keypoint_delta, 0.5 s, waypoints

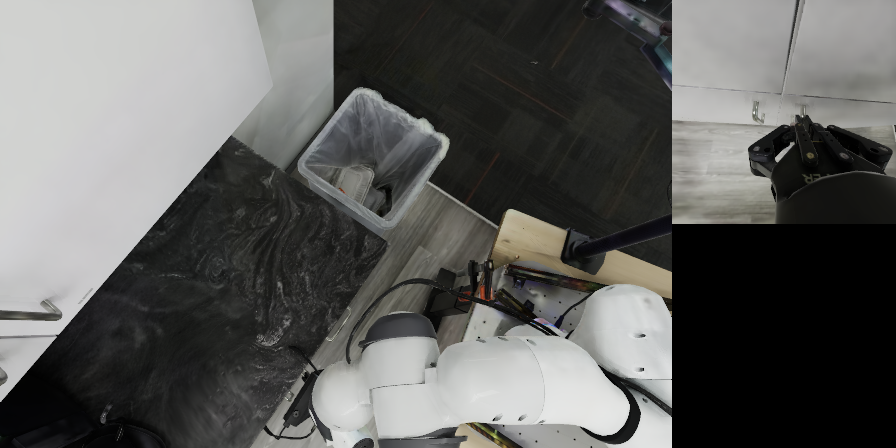R -79 1252 -148, -42 84 35, 54 -8 83, 11. Camera 998, 1 97 25, 100 -1 0

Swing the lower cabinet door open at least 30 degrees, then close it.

R499504499502494517492495499
